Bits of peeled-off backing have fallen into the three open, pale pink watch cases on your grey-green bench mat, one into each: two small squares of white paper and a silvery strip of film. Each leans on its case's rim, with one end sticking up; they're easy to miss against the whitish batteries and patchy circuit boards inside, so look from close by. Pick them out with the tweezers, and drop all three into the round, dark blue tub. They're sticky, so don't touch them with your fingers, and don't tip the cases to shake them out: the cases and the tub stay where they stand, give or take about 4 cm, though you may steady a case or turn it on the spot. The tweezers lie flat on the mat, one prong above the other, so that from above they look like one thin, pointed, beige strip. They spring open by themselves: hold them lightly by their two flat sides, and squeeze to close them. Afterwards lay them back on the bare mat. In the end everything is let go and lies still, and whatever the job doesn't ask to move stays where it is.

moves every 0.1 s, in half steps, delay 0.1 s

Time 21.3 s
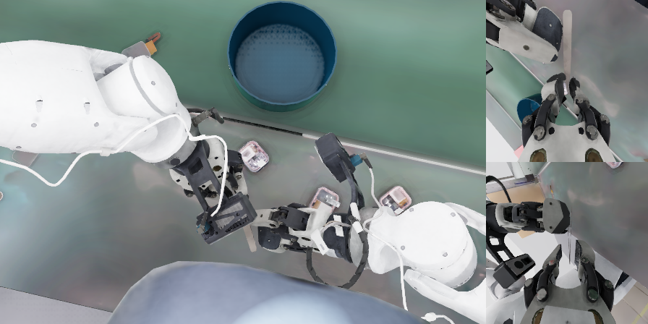C579 R508707268417553517548583472025e623646218 L504715277550582470418533454007e417607278

R485512499
R488510500
R492506502
R492506502
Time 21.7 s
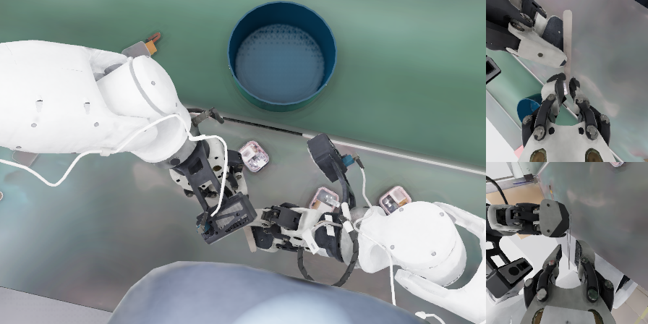C579 R506708268417553516548583472025e622647220 L504715277550582470418533454007e417607278

R490508502
R488508502
R492506500
R496502499500502500483
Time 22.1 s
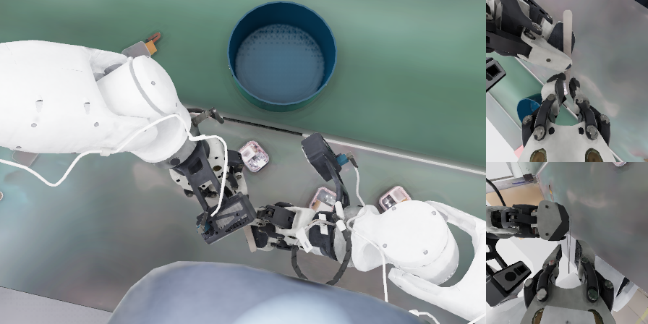C579 R504709269417553516548583472025e621648222 L504715277550582470418533454007e417607278

R498502500500502500483
R500500498500500500491
hold
hold
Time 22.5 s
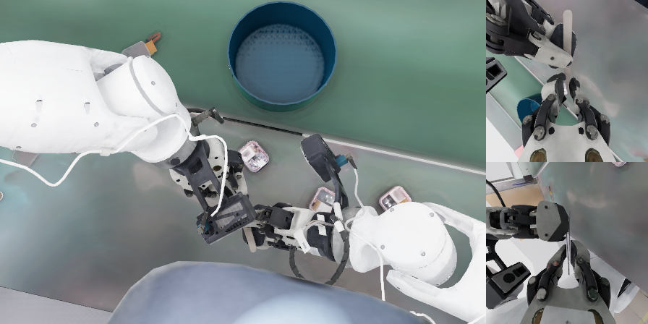C579 R504710269417553517548583472007e621648222 L504715277550582471418533454007e417607278

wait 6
L500500500500500500520
L500500500500500500520
L500500500500500500516
hold
hold
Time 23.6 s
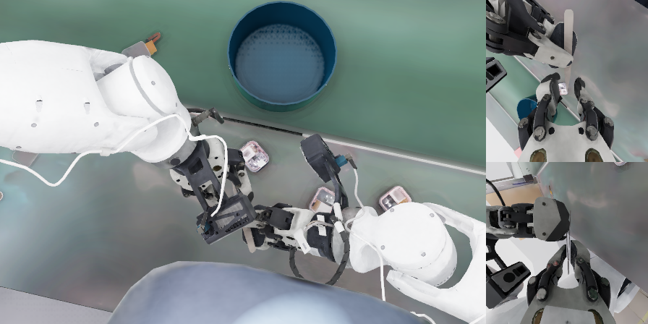C579 R504709269417553517548583472007e621648222 L504715277550582470418533454026e416607278

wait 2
L485478509500500500510
L473456517500500500510
R528510495500504498500 L459456522502500500520
R557516489497510494500 L452468515502500500516
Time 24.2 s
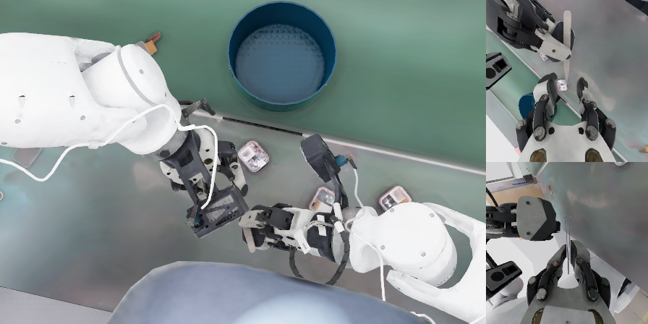C579 R506710269418554518548583472007e622647219 L499709280549582470418533454041e412604275

R564518486497512493500 L453478511500498500509
R562516484497512494500 L447482510500498500520e448502471
R566518483497514494500 L435486510500500500518e441508467
R564518484497512494500 L439488510500500498511
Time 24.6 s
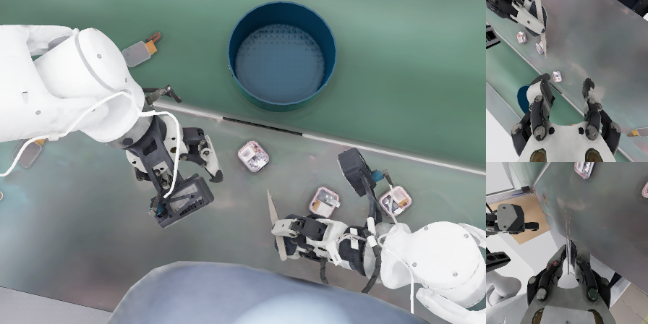C579 R520714266422558524549580466007e627645208 L488705282549582470417533454066e403603269

R562516484497512494500 L437490512500498498520
R566516485497514493500 L433488511500498500518
R562514486495514493500 L435490510500498500511
R564512486495516493500 L437488512500500500520
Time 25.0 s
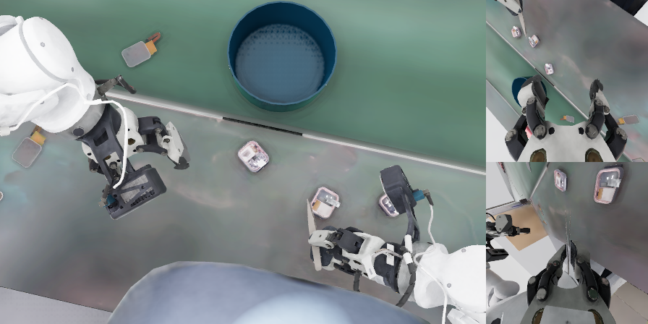C579 R531717263427562529549577460007e629642197 L476704283549582470418533454084e394603263

R568512485497518493500e503490428 L431490513500498500518
R564514484496518491500 L436490514502498500511e456518460
R564514484494520491500 L435490512500498500520e458522459
R566512485494520491500 L436486514500498498518
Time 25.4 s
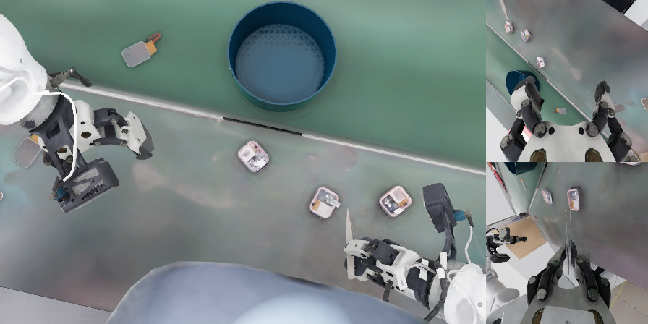C579 R546720260436568537548572451007e630639183 L461702285549582470417533455109e386605255

R562512486496518491500 L438488516502498500511
R535508491497510494500 L465492511
R527510493497508496500 L491496506
R529514494497510496500
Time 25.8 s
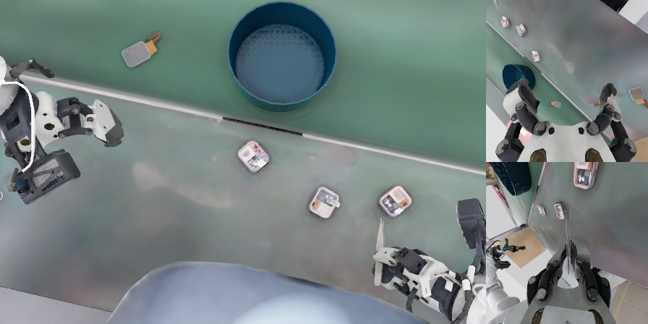C579 R555721258443571541547569445007e629637175 L453701287549582471418533454120e381607250

R532516496497510496500
R526512495497508496500
R516508497
R506510501
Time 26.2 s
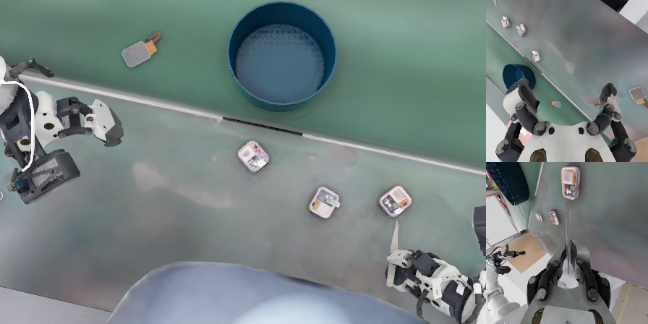C579 R561724258447573543545567442007e629636174 L453701287549582471418533454119e381607250

R503514504
R503514504
R502514502
R500514502
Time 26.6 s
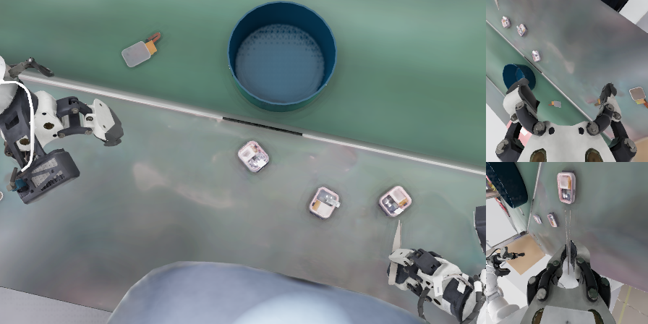C579 R561726259447573543545567441007e629637175 L453700287549582471418533454120e381607250

R500514502
R500512502
R500508502
hold
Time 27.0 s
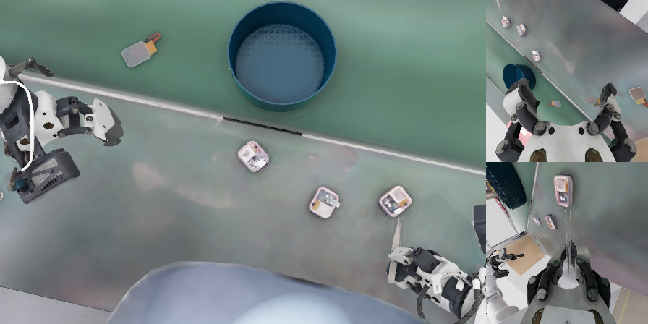C579 R562728259447573543545567441007e629637176 L453700287549582471418533454119e381607250

hold
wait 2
R499504506
R499506515
R501506516
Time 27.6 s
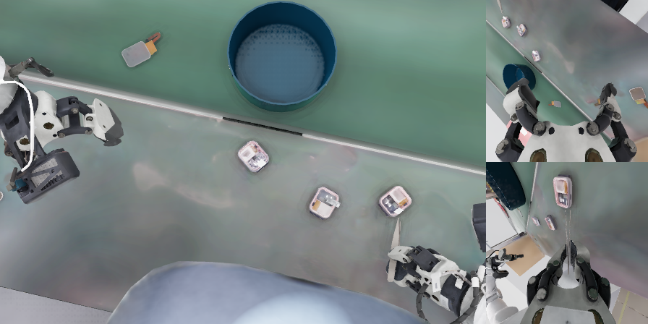C579 R562729261447573543545567441007e629638178 L453700287549582471418533454120e381607250

R503504514
R502502512
R502502510
R502502510
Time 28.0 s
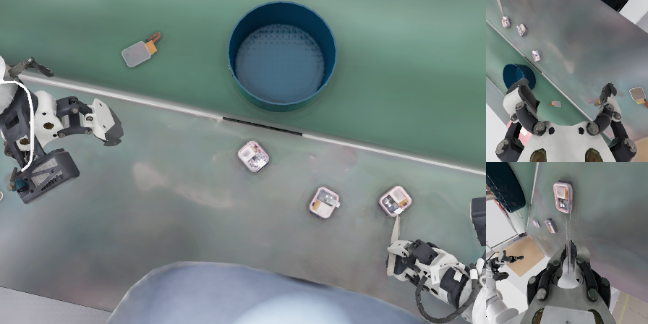C579 R562730262447574543545567441007e630639180 L453700287549582471418533454120e381607250

R502502508
R499498504
R498498502
R498496502500500500494
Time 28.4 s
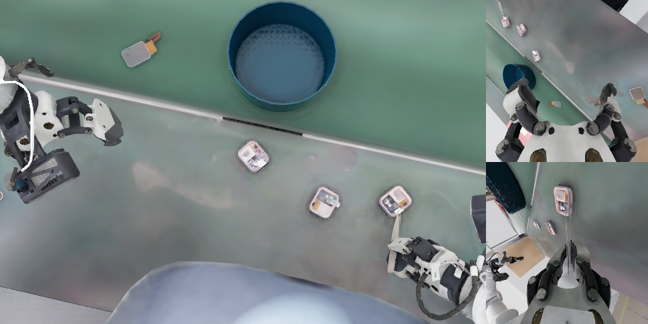C579 R562731263447574543545567441007e630639181 L453700287549582471418533454120e381607250

R499496504500500500494
R497478505
R493460503
R477458527507498507500
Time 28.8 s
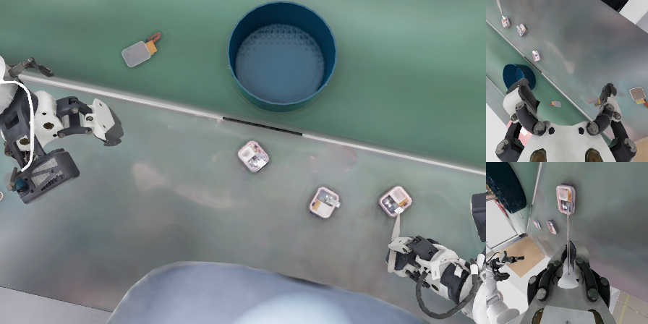C579 R562727263447574542546566441004e630639181 L453700287549582471418533454120e381607250

R462464548513496514497
R471480538510496510497
R471484538508496509497
R463484550510496510497
